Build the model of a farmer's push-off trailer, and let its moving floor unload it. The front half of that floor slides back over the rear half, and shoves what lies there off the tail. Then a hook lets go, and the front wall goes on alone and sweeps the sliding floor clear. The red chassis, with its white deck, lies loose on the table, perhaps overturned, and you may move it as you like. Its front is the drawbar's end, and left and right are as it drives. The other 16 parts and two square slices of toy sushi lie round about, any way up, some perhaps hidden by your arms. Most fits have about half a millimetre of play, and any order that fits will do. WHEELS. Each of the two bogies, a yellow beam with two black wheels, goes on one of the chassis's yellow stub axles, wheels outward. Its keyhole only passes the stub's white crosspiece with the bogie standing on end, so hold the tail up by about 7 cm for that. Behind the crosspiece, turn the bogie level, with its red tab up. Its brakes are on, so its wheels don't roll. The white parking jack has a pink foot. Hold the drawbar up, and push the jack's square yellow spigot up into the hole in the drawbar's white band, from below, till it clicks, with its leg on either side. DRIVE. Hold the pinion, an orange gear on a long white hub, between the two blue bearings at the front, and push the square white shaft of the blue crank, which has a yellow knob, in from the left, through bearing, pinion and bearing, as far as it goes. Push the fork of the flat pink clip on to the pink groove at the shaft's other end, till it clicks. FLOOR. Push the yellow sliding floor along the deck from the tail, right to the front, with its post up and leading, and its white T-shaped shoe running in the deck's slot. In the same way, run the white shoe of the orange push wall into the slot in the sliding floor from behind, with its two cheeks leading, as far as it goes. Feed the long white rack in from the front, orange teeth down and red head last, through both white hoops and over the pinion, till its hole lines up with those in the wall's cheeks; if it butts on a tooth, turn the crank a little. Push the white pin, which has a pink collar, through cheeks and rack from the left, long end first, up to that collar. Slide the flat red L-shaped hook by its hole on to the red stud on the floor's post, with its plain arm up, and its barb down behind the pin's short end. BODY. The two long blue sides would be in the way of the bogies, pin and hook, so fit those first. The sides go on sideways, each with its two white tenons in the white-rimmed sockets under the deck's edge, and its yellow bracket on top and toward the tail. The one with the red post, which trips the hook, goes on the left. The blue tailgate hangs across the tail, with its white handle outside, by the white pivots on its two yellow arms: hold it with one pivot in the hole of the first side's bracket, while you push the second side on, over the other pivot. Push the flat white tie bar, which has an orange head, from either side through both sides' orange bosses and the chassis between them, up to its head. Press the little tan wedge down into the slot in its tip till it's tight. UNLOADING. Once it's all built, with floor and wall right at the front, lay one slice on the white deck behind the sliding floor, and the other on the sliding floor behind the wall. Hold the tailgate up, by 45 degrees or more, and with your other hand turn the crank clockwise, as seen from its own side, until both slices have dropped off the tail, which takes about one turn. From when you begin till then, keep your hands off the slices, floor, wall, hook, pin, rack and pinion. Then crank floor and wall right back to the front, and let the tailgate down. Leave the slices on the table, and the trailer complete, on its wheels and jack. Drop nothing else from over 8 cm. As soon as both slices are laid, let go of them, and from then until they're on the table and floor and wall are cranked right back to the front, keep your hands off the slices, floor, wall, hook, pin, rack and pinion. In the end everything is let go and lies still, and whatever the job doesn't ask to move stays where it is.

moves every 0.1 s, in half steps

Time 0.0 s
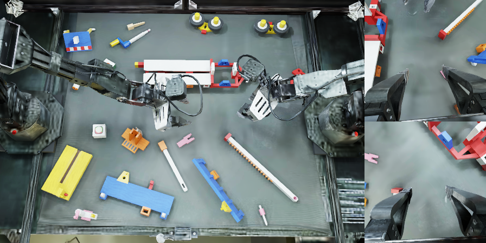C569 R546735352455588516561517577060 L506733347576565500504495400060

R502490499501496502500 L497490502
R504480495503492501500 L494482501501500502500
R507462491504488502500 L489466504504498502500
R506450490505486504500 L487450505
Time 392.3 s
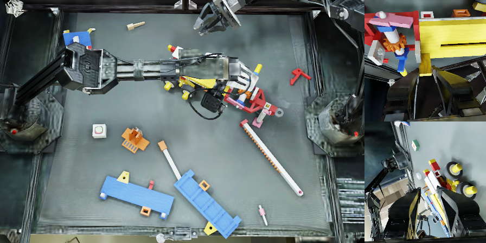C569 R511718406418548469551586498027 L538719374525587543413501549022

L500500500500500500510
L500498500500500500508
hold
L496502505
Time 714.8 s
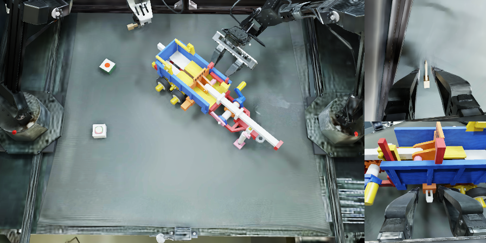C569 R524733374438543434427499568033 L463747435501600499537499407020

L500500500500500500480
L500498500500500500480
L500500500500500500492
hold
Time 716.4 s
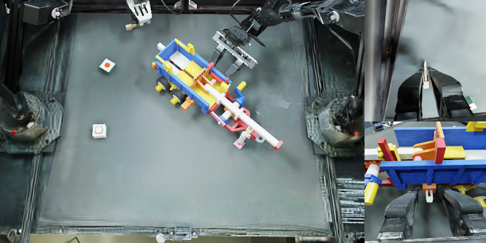C569 R524733374438543434427499568033 L462746434498600497537498407003

L506426506509510499497
L506416506515522502497
L509420499520532507497
L514426492520540509497
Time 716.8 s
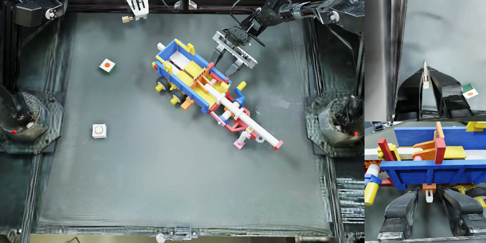C569 R524733374438543434427499568033 L461737434494600503525504403003

L516432484521542511497
L512438481520542514497
L509442480521542515497
L513446478519542517497
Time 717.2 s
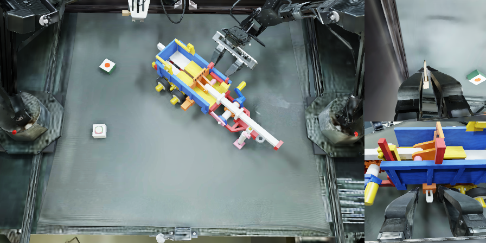C569 R524733374438543434427499568033 L462729431487598515499515401003

L514446477518542515497
L515444475518542515497
L517442474519542517497
L520440472519542517497
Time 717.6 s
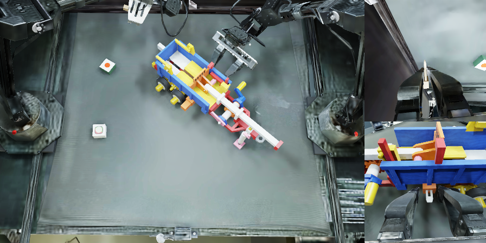C569 R524733374438543434427499568033 L465722428483594528472523407003

L522440471521542515497
L523438468520540514497
L526436466520540514497
L527436463520540514497
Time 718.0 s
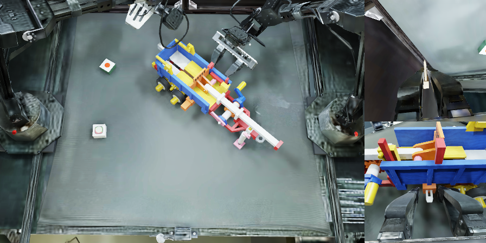C569 R524733374438543434427499568033 L468713423482589542448527419003

L529436459523542514497
L530434457523542514497
L532434453523540514497
L531432451523540514497
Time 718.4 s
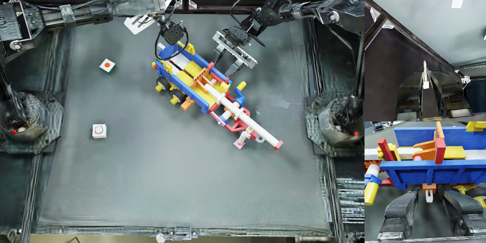C569 R524733374438543434427499568033 L474704415486582556427530439003

R506494506 L534436447523540512497
R514490512 L533436443523540512497
R523484523 L534440440523540512497
R526478531 L535440437523540512497
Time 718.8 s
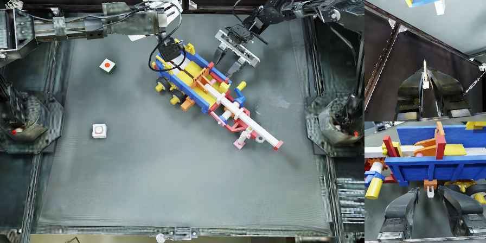C569 R526733376438542434427501568033 L480695406495573568412529462003

R518480526 L523458456517526509497
R513468525507498503494 L523462453517526509497
R513456525509498504494 L525462448520530509497
R509460523508498502500 L522466454516524507497
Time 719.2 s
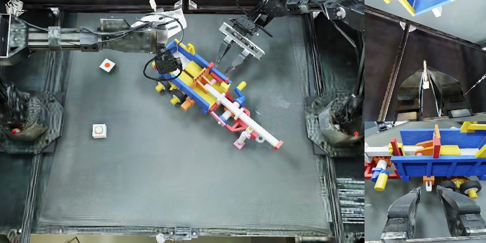C569 R529729380439543434426499568028 L484689398503567574405526480003

R499446517514498503500 L524468443516528507497
R487430510519494505500 L527466440520530509497
R487436505517494506500 L521470450516524507497
R481432495517494506500 L524478443516524507497
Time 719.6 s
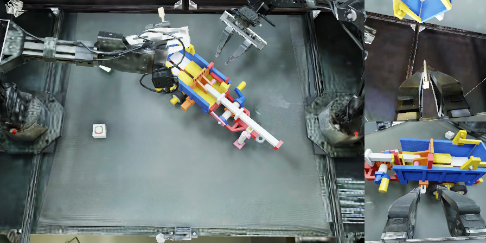C569 R528720383439547437426493566028 L488686389511561579402521497003

R478426490519492505500 L523480444517526509497
R474422488520492507500 L521480446517526509497
R476418484522492506500 L524484439517526509497
R479414480522492506500 L521486438517524509497
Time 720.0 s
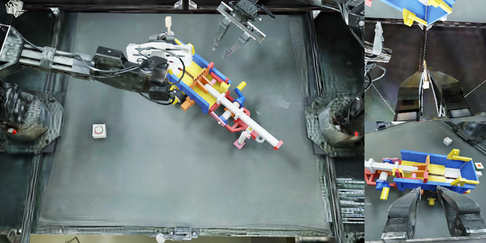C569 R525709381440553439423485563028 L492684380519555581402515513003

R477410477522492506500 L524490435517526509497
R483436482515494505500 L517494455513518506497
R485438479515496505500 L516502453514518508497
R485428474516496504500 L518510448515520510497
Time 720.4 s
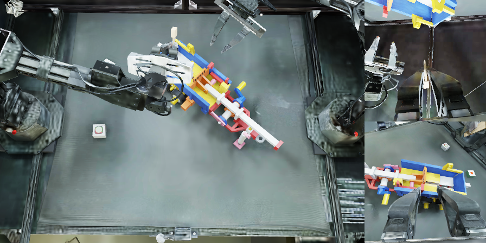C569 R522698378441557443422479559028 L495683371527550582404510525003

R482412469519494505500 L523514433517526513497
R485436474515494505500 L519512447512520509497
R488438472514496503500 L518514448512518509497
R489432467514498501500 L518520445516520511497
